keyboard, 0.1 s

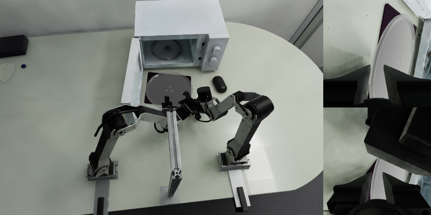R 93 888 495, -61 64 47, -47 -77 43, 22. L 16 890 482, -11 65 75, -10 -76 64, 23. Camera 916, -1 88 47, 100 1 0

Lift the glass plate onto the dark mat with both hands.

R> x1 L> x4
